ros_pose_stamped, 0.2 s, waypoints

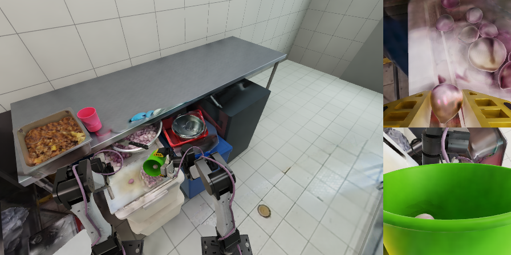R 348 83 141, 6 100 -7, 43 4 90, 90. L 414 406 14, 75 32 -57, 39 -92 0, 26. Camera -127 -69 877, 70 -4 -71, -5 -100 1
right_pose: {position: {x: 0.3484, y: 0.0834, z: 0.1407}, orientation: {x: -0.180, y: -0.710, z: -0.668, w: 0.130}}
right_gripper: {position: 0.0898}
left_pose: {position: {x: 0.4137, y: 0.4061, z: 0.0140}, orientation: {x: -0.869, y: -0.178, z: -0.452, w: 0.091}}
left_gripper: {position: 0.0262}

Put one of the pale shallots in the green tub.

right_pose: {position: {x: 0.3482, y: 0.0835, z: 0.1405}, orientation: {x: -0.180, y: -0.710, z: -0.668, w: 0.131}}
right_gripper: {position: 0.0488}
left_pose: {position: {x: 0.3971, y: 0.3992, z: 0.0266}, orientation: {x: -0.871, y: -0.177, z: -0.449, w: 0.092}}
left_gripper: {position: 0.0219}
